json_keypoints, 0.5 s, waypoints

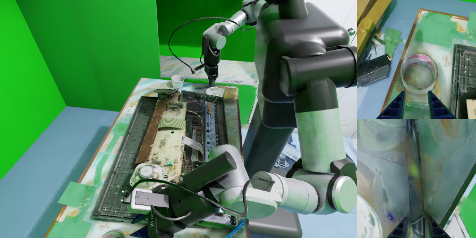R 224 -359 12, 0 0 -100, 37 -93 0, 24. L 390 543 169, 76 20 -62, 26 -97 0, 27. Camera 253 709 702, 11 -73 -68, -99 -16 0
{"right": {"points": [223.8, -358.9, 132.3, 215.5, -338.9, 12.3, 231.8, -379.3, 12.3]}, "left": {"points": [298.3, 518.9, 242.5, 395.7, 520.7, 168.5, 383.5, 566.3, 168.5]}}

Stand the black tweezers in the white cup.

{"right": {"points": [257.5, -343.8, 140.6, 248.5, -323.7, 20.6, 265.7, -364.1, 20.6]}, "left": {"points": [298.4, 518.9, 242.3, 395.9, 520.2, 168.4, 383.4, 566.7, 168.4]}}
